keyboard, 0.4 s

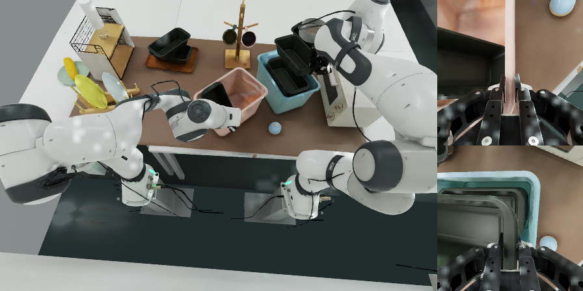R 408 666 666, -8 97 21, 36 22 -91, 18. L 54 784 479, 31 85 42, 64 14 -76, 14. Camera 951, 1 91 42, 100 -1 0

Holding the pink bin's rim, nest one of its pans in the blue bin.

R> x18 L> x14
